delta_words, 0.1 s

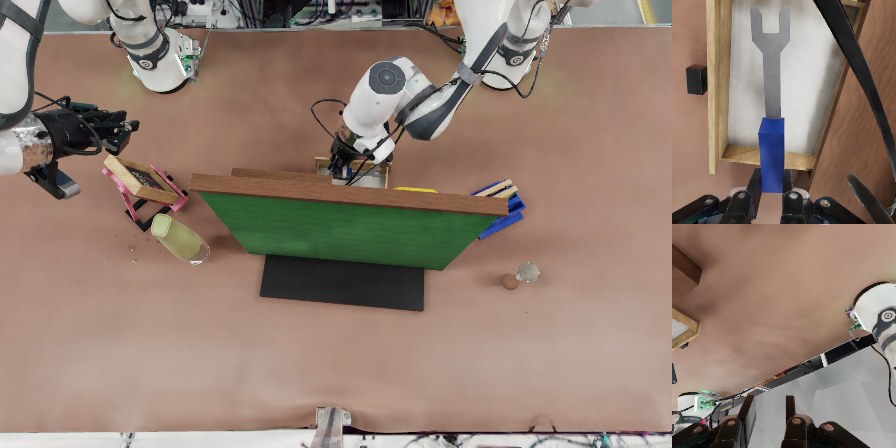R -413 647 444, 35 68 64, -81 -13 57, 26. L -24 926 475, -30 95 -4, 7 -3 -100, 17. Camera 1042, -1 94 34, 100 2 0

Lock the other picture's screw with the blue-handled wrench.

R right 0 L left 2 up 24 away 23 tipnear 15 cw 10 tipleft 7 close 17
